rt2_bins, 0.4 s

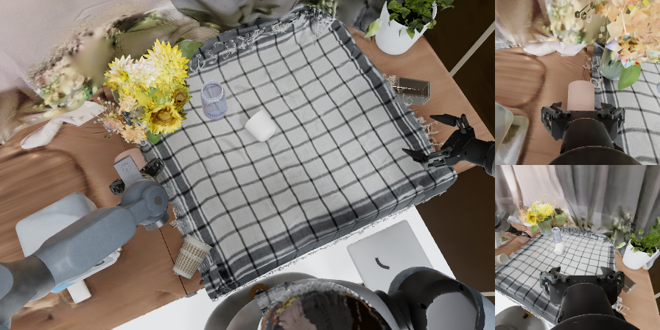R 298 -442 270, 73 32 -61, 41 -91 0, 103. L 560 187 29, 57 8 -82, 14 -99 0, 103. Camera 113 48 1184, 28 -12 -95, -40 -92 0

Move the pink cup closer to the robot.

0 128 128 128 128 128 128 0 128 128 127 128 129 129 127
